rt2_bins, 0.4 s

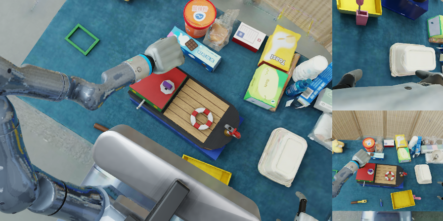R 312 -378 149, 31 46 -83, 91 11 40, 97, tips -21 77 139, -27 160 136, -31 81 85, -49 78 81, -63 79 64. L 439 187 255, -11 5 -99, 85 -51 -13, 58, tips 20 89 129, 36 138 137, 29 80 71, 47 78 67, 63 84 55. Camera 216 14 1083, 14 10 -99, 58 -82 0

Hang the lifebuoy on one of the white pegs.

0 128 128 128 128 128 128 0 128 128 128 128 128 128 128 128 128 128 128 128 128 128 128 118 96 129 149 150 144 66 128 127 129 128 130 128 128 128 128 128 128 128 128 128 128
